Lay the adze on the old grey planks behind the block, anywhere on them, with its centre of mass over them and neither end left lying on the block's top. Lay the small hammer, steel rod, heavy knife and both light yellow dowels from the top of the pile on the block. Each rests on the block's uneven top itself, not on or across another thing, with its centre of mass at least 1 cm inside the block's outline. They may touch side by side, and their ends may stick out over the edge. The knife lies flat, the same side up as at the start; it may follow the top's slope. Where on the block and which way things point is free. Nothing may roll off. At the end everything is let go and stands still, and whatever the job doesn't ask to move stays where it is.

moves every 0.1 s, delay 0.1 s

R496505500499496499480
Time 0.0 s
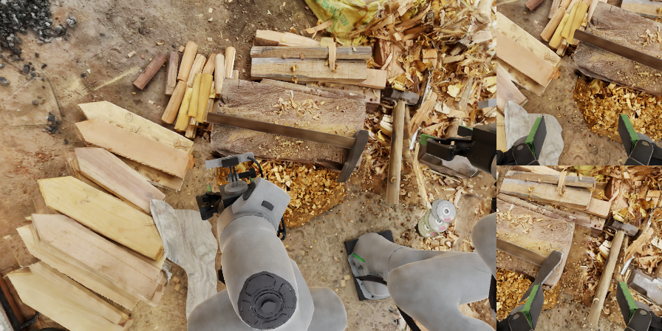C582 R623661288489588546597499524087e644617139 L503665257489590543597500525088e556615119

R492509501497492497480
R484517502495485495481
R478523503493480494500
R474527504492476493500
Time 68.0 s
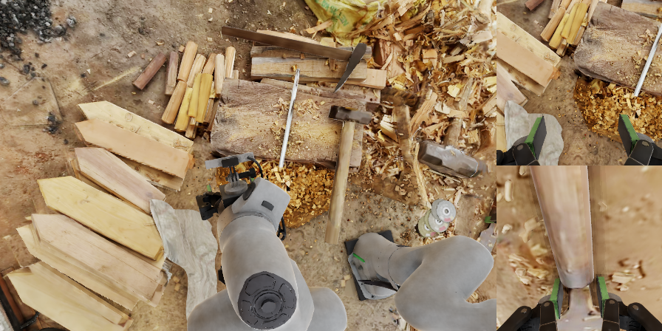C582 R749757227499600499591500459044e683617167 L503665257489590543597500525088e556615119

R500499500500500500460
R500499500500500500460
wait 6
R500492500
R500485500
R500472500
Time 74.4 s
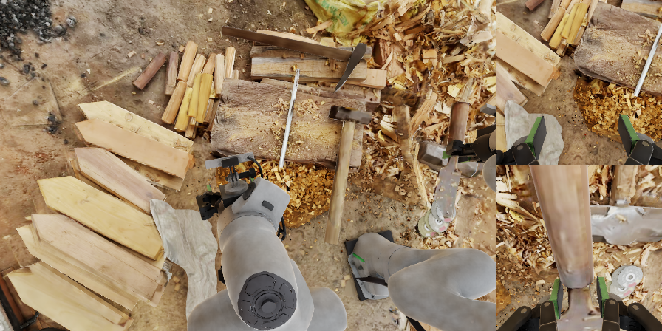C582 R671709281503600495597495475044e653596176 L503665257489590543597500525088e556615119

R458480525504501501490
R465481522504501501490
R464482523504501501490
R464482524504501501490
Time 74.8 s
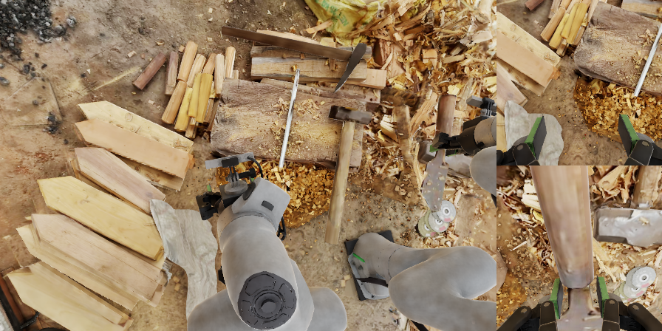C582 R660707285503600496597496476044e653595178 L503665257489590543597500525088e556615119

R460482526503501500490
R468483524503501500490
R467484526503501499490
R466484527
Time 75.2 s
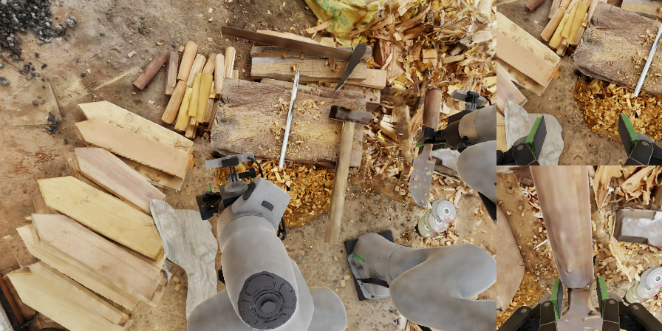C582 R648706289503600497598497478044e653594180 L503665257489590543597500525088e556615119

R461484529503502500490
R468485527503502500490
R466486527503501500490
R464487528503501500490
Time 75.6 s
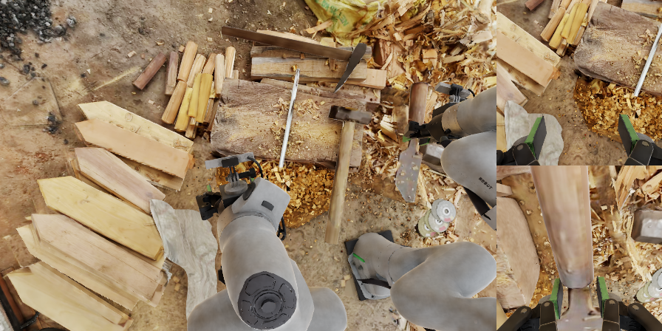C582 R637705292503600496598496480044e651593185 L503665257489590543597500525088e556615119

R459487529503502500490
R465487527504502500490
R463487528504502500490
R461488529505502500490
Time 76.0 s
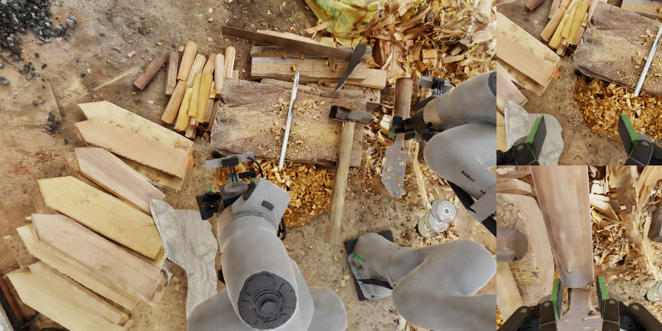C582 R625704295504600495598496481044e648591191 L503665257489590543597500525088e556615119

R457487530505502500490
R464487528505502500490
R462488529504501500490
R460488530504501501490
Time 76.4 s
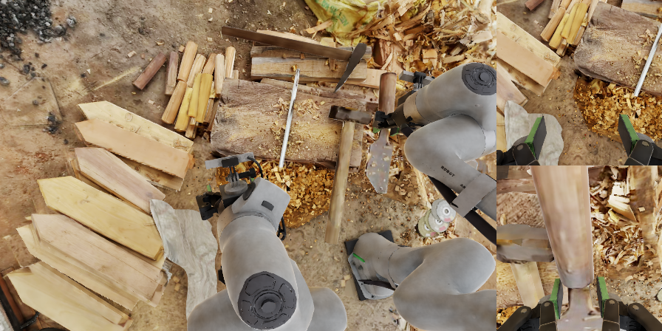C582 R614705298505600495598495483044e644590197 L503665257489590543597500525088e556615119

R456487531505502501490
R463487529505502501490
R461487529505502500490
R460487529505502501490
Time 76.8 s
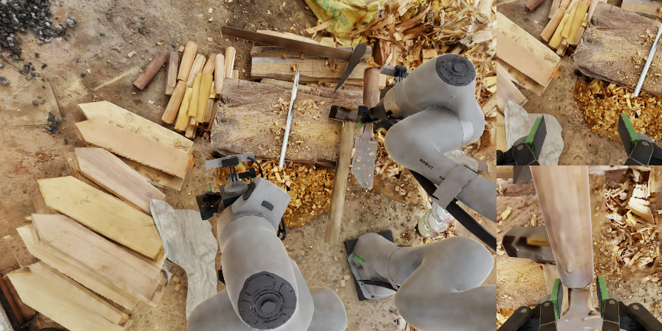C582 R602705301505600495599494484044e638589204 L503665257489590543597500525088e556615119

R455486530505502501490
R462486528505502501490
R460486529505502501490
R459487529505502501490
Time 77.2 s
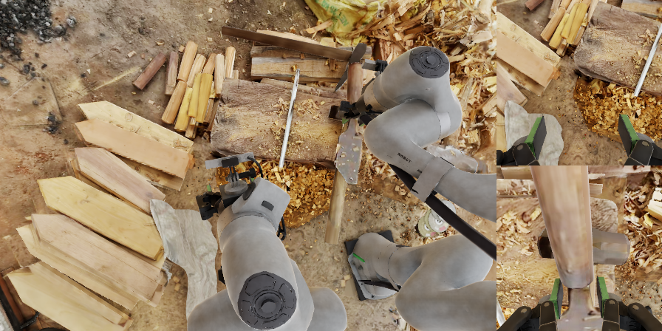C582 R591705305505600495599494486044e632589209 L503665257489590543597500525088e556615119

R454486531505502501490
R462486528505502501490
R462494528505502501490
R464501527504502501490
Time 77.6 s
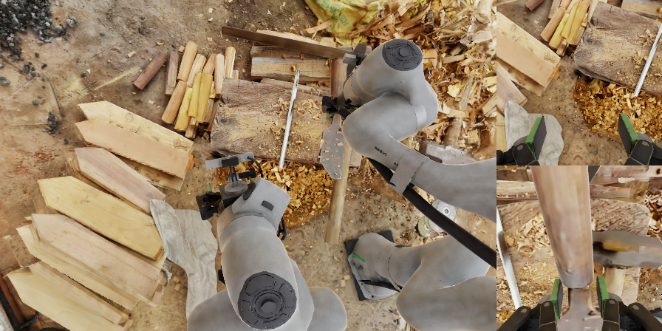C582 R579706308506600495599494487044e625590215 L503665257489590543597500525088e556615119

R463506527504502501490
R471502525505502501490
R481505523505503501490
R490505520506503501490
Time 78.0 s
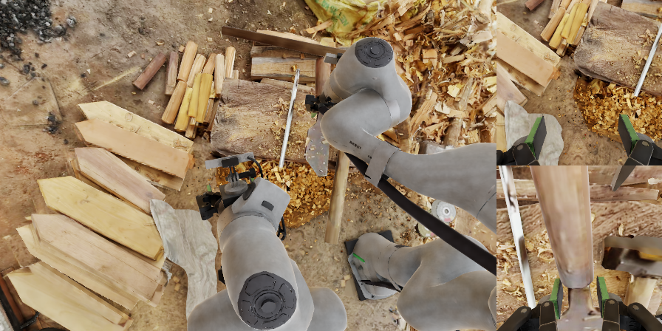C582 R570712310506600494599493489044e618592220 L503665257489590543597500525088e556615119

R495504518506504502490
R496502516506503502490
R497497514505503502490
R497495513505503503490
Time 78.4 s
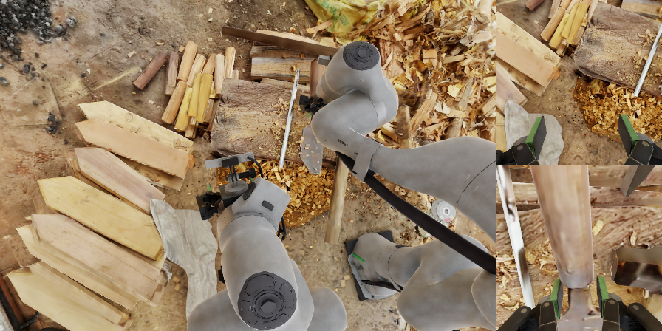C582 R569718311507600494599492488044e614594224 L503665257489590543597500525088e556615119

R497494513506503503490
R497493513506502503490
R498494512506502503490
R498494512505502503490
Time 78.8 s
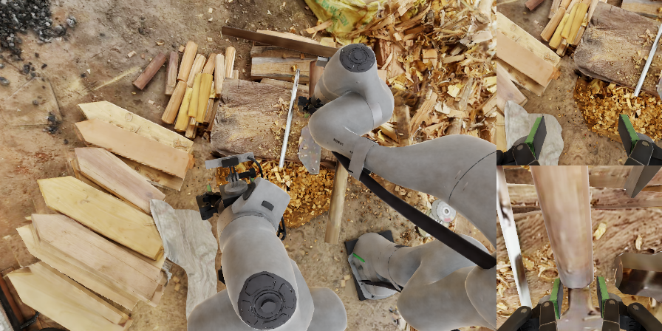C582 R569722312507600494599492487044e612595225 L503665257489590543597500525088e556615119

R498494512505502503490
R498491512505502503490
R498488512506501503490
R498486512506501503490
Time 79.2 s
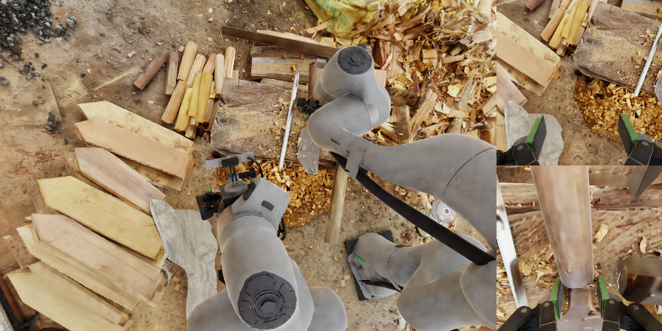C582 R569724312507600494599492487044e611595226 L503665257489590543597500525088e556615119

R498484512506501503490
R498484512505501503490
R498483512505501503490
R499484509504501502490
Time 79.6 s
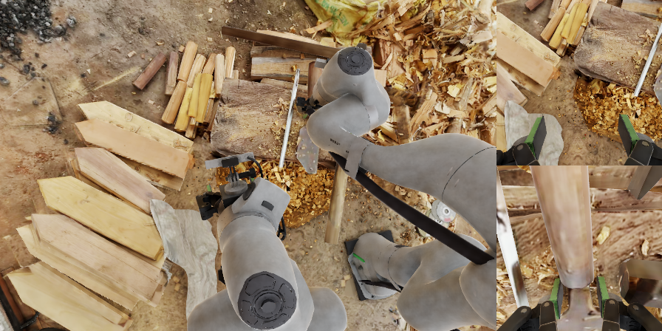C582 R568724313506600495599493487044e611595226 L503665257489590543597500525088e556615119

R500486506503501501490
R500489503
R500494501
hold
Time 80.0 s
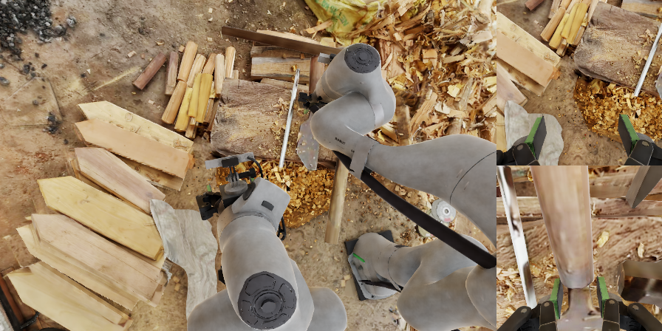C582 R568720315504600498599496485044e612595225 L503665257489590543597500525088e556615119

R501502498
R502503498
R502503498
R503503499
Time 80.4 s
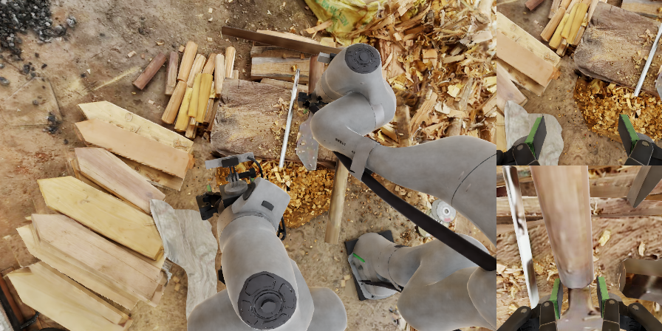C582 R567720315503600499599496486044e613594224 L503665257489590543597500525088e556615119

R503502500
R503501501
R502501501
hold
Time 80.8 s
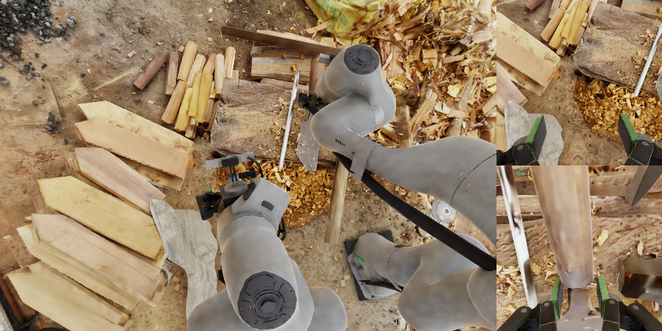C582 R568720314504600499599495485044e613594224 L503665257489590543597500525088e556615119

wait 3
R500503501
R499505501
R499507502
R499508502
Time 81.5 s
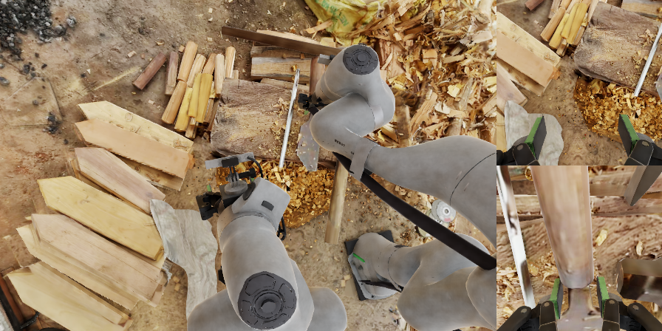C582 R568721314505600498599494485044e612595225 L503665257489590543597500525088e556615119

R498508502
R498508503
R497506504502500502516
R496504504502500502516
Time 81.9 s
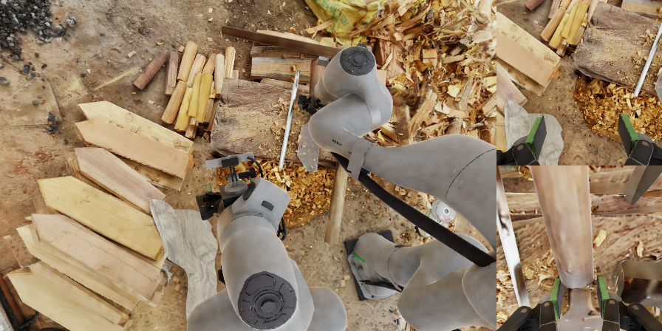C582 R569723314507600497599493486044e611595225 L503665257489590543597500525088e556615119

R496502504502500502516
R496501503502500502513
R497502503
R497502502
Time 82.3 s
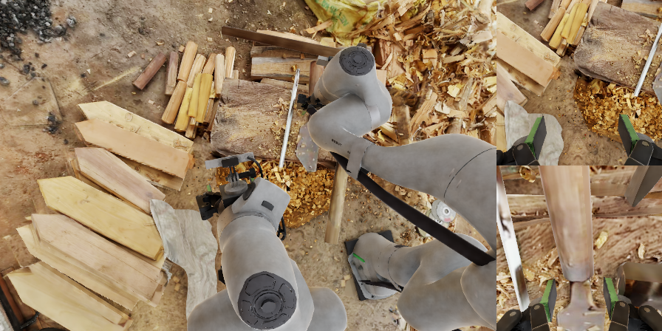C582 R569723314506600498599493486060e611595226 L503665257489590543597500525088e556615119

R498503501
R499503499
R499504498
R499503497
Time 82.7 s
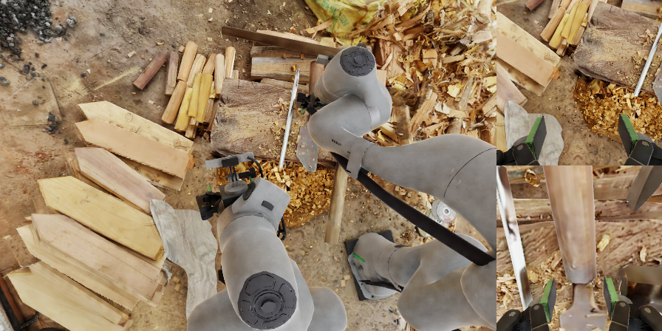C582 R568723315506600499599494486060e611595226 L503665257489590543597500525088e556615119

R499503498
R499501498
hold
hold
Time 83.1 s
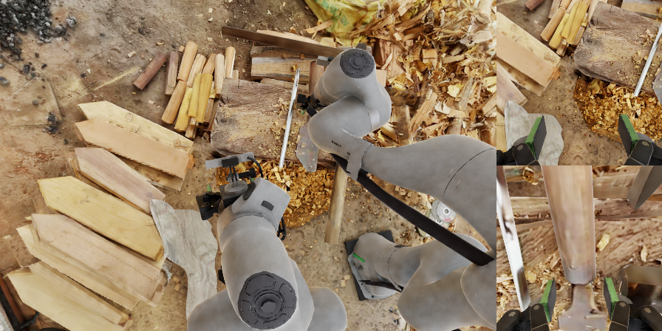C582 R568724315506600499599494486060e611595226 L503665257489590543597500525088e556615119

hold
R499487500 L496505511499501499488
R498474500 L493510523497502499488
R499460500 L489515536496504498489
R500448499 L485519547494505498500
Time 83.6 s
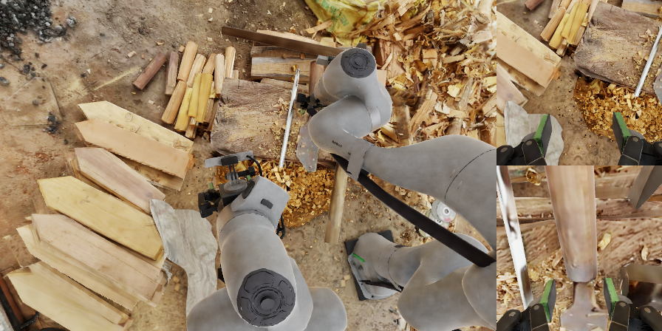C582 R567722315504600500599496486060e612595225 L502666259489590542597500525076e555613121

R502442498 L484522554493506497500
R504453498 L487518546494505497500
R513457495 L487519547495505497500
R522460493499500496500 L486518547495505496500
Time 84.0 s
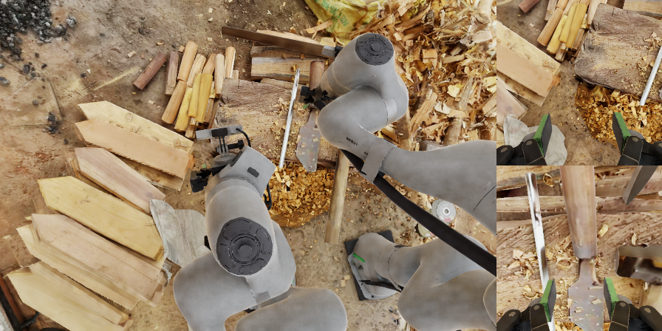C582 R566708315501600499599499485060e617592220 L498671269492592538598500521076e548602135

R529458491499500496500 L486518549496505496500
R527463493500500496500 L488515542496504497500
R535468491500500497500 L487517544496504497500
R542473487501500497500 L487518547496505497500
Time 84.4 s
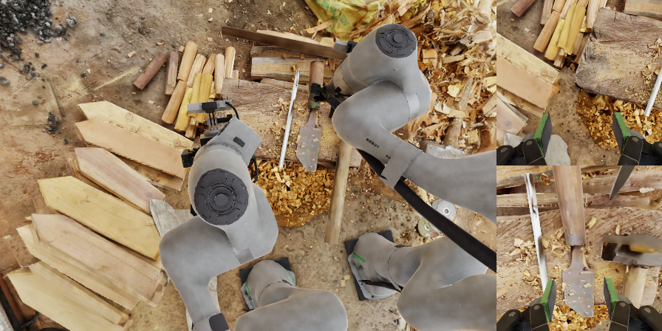C582 R570698313501600498599499485060e624591215 L494675280496594533598498518076e542594149

R549478482500500497500 L486519550496505496500
R544483482500500497500 L487517544497504497500
R546483480 L486519545496504497500
R547484479500498497500 L486520547496504497500
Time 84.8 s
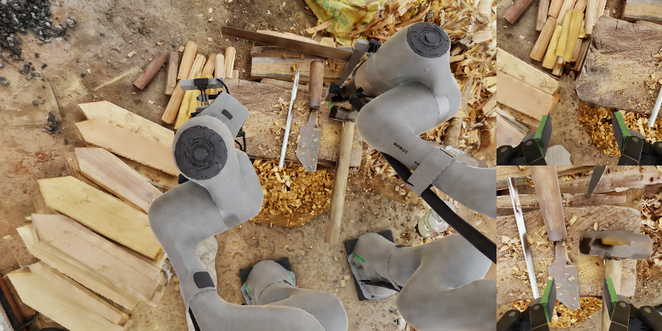C582 R580693310500600499599499483060e631589209 L490680290499596529599496514076e536590164

R552484478500498498500 L485521550496505497500
R544486481500498498500 L487518542496504498500
R546485480 L486519542495504498500
R547485479501498498500 L486520543495505497500
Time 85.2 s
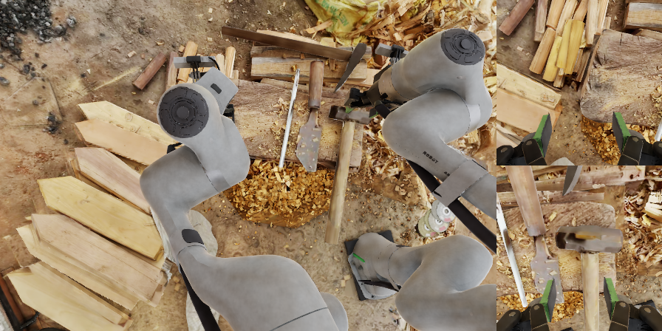C582 R591689307500600499598500482060e638589203 L486684302502597526599495511076e532590180

R551484477501498498500 L485520546494505496500
R544486480500498498500 L487518539495504497500
R545485479 L486519541495504498500
R547485479500498498500 L486520543495504498500
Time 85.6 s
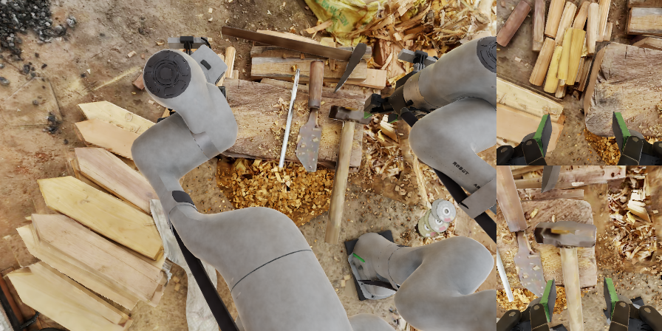C582 R602686302499600499598501482060e645590195 L483689312505598522600493507076e530592195

R551484478500498498500 L485521546494505497500
R544487481501498498500 L486518539495504497500
R544486480 L484523540494505497500
R544486479501498498500 L484527540493506497500
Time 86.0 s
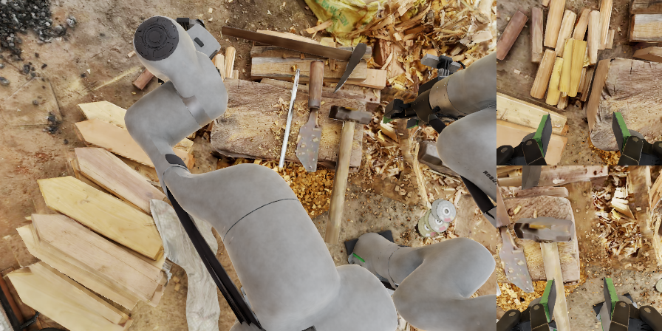C582 R613683299498600499598502482060e651592187 L480693323508598517600491504076e527597209

R548486478 L483530542492507496500
R541488481 L486526537494505497500
R536489484 L489533535495505497500
R531491485 L492538532496504497500
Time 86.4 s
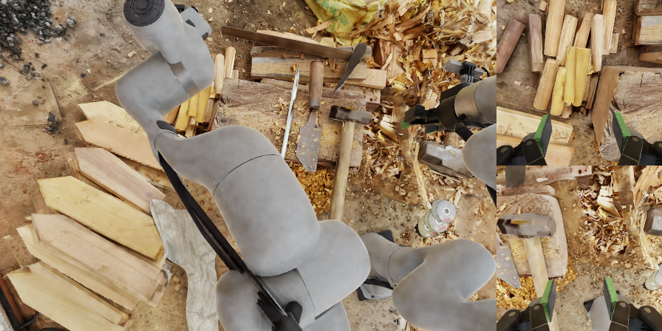C582 R623679295497600500598503482060e655595180 L476700332511599509599489499076e523605223

R530492486500498497500 L495543530496504497500
R526494488499498497500 L495536525497503497500
R521495491499498497500 L497538520497503497500
R517496493500498497500 L499537514497504497500
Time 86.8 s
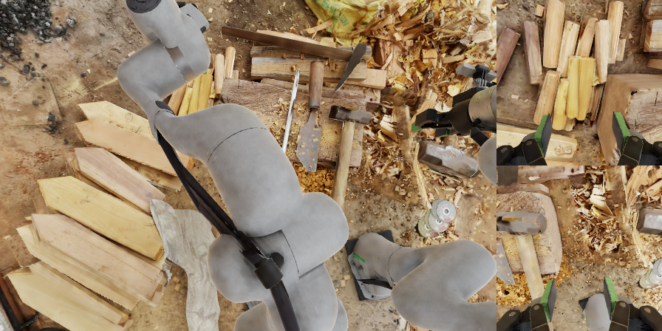C582 R628678293497600500598503482060e657596177 L475710339513599505599487497076e520614232

R514497494500498497500 L501535511498504497500
R513497494500498497500e501502494 L502532509498503497500
R513498494500499497500e501502494 L501527508498502497500
R513497495500499497500 L500519507499502498500
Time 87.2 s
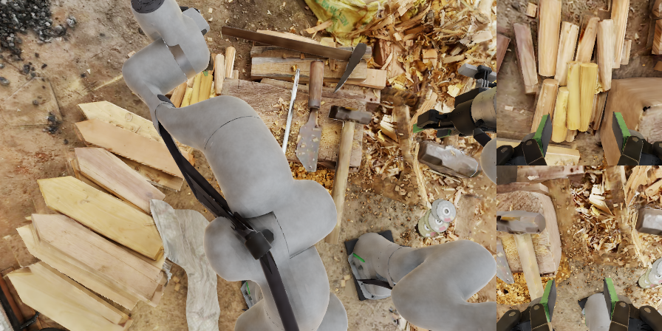C582 R629678292497600500598503483060e657597176 L476720341514599501599486494076e518620237

R511497495500499497500 L500516506499502498500
R506497496 L500514504500502498500
R503498497 L501514503499502497500
L500515503499502497500
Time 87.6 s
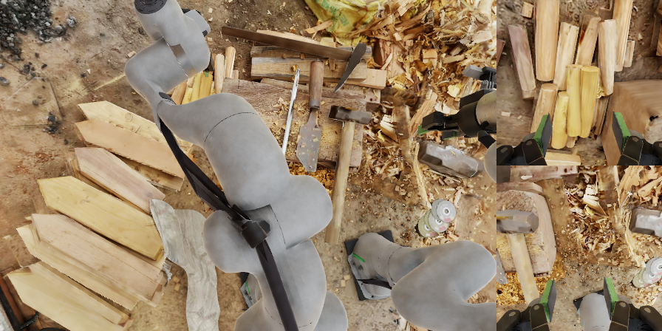C582 R632677291499600500599501483060e657597175 L476724342515599500599485494076e518623239

L500515504
L500516504
L501515504
L501512504
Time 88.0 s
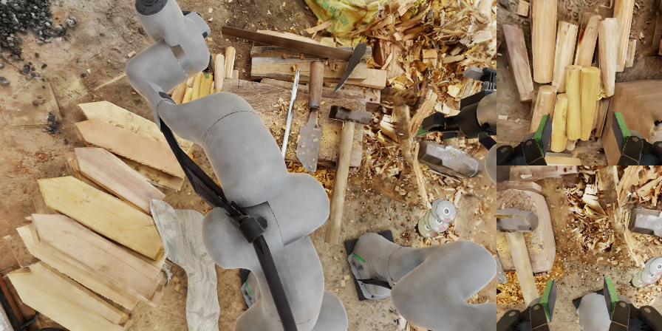C582 R632677291499600500599501484060e658598174 L476727342516599499598484493076e517625240

L500509504
L499506504
L499505504
L499506504
L499506504
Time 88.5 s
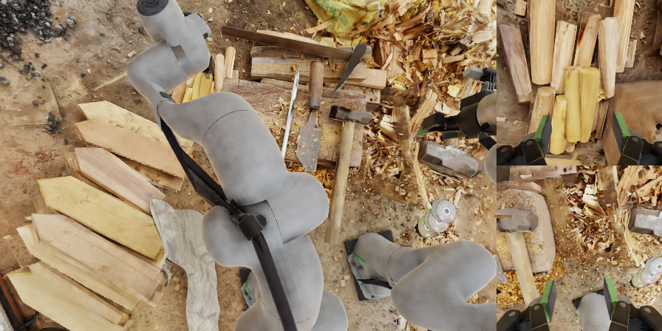C582 R632677291499600500599501484060e658598174 L477728342516599498598484493076e517626241

L498506503
L498505503
L499503502
hold
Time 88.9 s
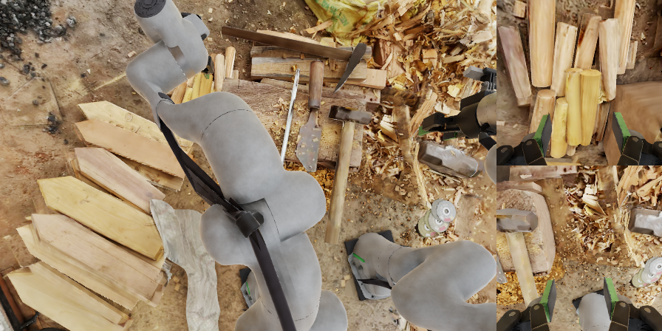C582 R632677291499600500599501484060e658598174 L476729343517598499598483492076e516627241

hold
L501498500
L501498499
hold
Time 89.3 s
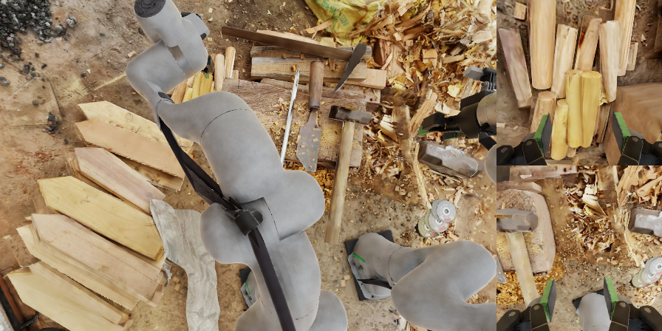C582 R632677291499600500599501484060e657598174 L476729343517598499598483492076e516627242

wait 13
L500499498
L502509497499501500500
L505520496499503500500
L507529496500504500500
L507535498501505501500
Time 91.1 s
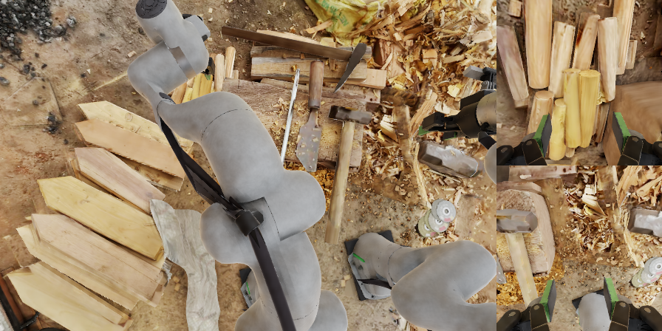C582 R632677291499600500599501484060e657598174 L477731342518598498598482491076e516627242

L505537501501504501500
L503536503
L499527505
L498524507
